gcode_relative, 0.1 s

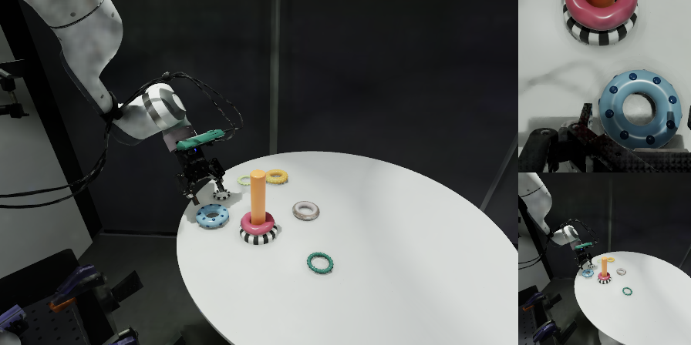R 532 87 64, 2 -55 -84, -100 -5 0, 87. Camera 193 -485 512, 60 64 -49, 72 -69 -2

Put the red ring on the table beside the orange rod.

G91 G1 X5.0 Y-12.0 Z2.9 A-1.2 B0.0 C-0.1 S87.6
